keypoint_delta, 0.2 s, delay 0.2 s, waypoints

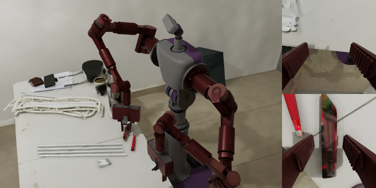R -87 1244 1438, -2 99 -14, -98 0 18, 44. L 92 1150 1011, 5 100 6, -47 -3 88, 66. Base. Head -20 54. Camera 1279, 0 56 83, 100 0 0

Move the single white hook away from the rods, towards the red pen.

R499487500505500500496500501 L501500500497500504501500496 B500500500 E501500
